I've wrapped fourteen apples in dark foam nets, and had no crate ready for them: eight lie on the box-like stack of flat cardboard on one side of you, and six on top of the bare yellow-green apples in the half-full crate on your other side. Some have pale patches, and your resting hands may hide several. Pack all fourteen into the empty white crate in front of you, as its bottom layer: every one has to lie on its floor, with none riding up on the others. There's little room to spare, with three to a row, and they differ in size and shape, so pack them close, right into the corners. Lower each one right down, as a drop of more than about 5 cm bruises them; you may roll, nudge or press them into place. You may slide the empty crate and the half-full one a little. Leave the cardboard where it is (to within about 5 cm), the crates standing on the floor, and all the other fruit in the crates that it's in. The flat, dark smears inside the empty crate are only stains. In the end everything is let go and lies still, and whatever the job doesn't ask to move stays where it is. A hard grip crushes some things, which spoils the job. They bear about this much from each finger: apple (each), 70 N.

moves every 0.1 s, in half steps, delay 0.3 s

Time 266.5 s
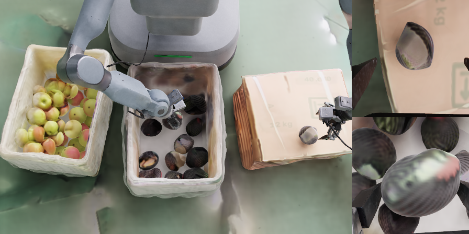C570 R504949412521597513553500415085e428808401 L640901388466594498501502600100e635775454

R500514498500498502490 L512506496e506520506
R502514500 L514506498e508522508
R502514500498496500490e496520506 L512506498
R500510502e492518506 L508504498
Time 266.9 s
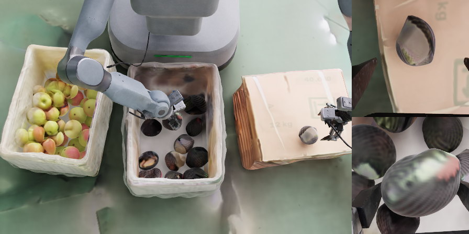C570 R504952412520597514554501416085e427812402 L642903387466594498501503600100e635776453

R500504502 L504502498
hold
hold
hold
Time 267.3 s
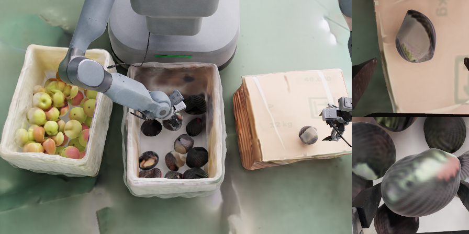C570 R504954412520597514555500417085e427814402 L643904388466594497501503600100e636778454

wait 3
R500502500 L498502500
R500504500 L498506500
R500504500 L496510502
R500504500 L494512502
R502506500 L492512500
R502504502e492514506 L494508502e506516508
R502504502e490516508 L494508502e508518510
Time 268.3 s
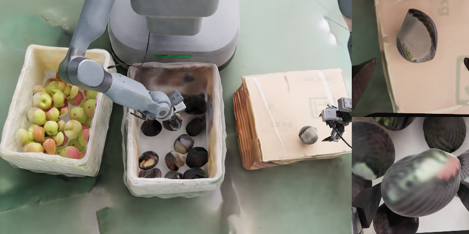C570 R504954412520597513555500417085e427815402 L643905387466594497501504600100e636779454

R502504502 L492510502
R502506502 L492512502
L496508502
R502502502 L494508502
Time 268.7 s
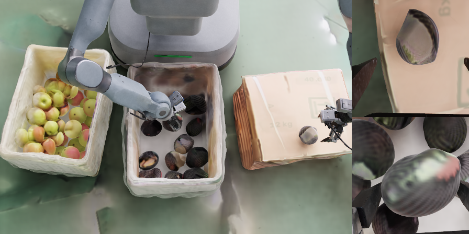C570 R504955412520597513556500417085e426817403 L642906387466594497501504600100e637781455

R502504500 L494510500
R502506500 L492512502e504516502
R502504502e494514506 L494508502e506516506
R504504504e494514506 L494508502
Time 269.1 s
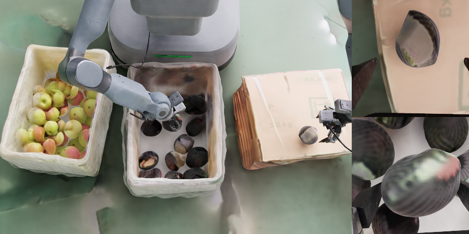C570 R504956412520597513555500417085e426818403 L642908387466594497501504600100e637781454

R502504504 L494510502
R500504500 L494512502
R500504500 L494508502
R502504502 L494508502
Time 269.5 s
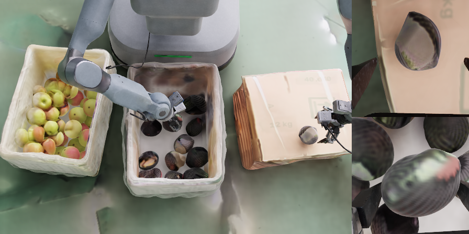C570 R504957412520597513555500417085e425819404 L641910387466594497501504600100e637783455

R502506502 L494510502
R502506502 L494512502e502516500
R504504502e496512506 L496508500e504516504
R504504504e496514506 L496510502
